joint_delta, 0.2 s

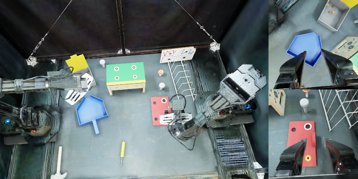R joints 31 9 42 -40 78 148, 9 -227 73, 77 -4 -64, -4 -100 1, 40. L joints 8 -9 26 16 83 -139, 91 214 166, 25 20 -95, 78 -62 8, 37. Camera -287 -20 983, 42 -2 -91, -9 -100 -2

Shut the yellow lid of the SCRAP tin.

R522524491499509522501 L564490478489511500501
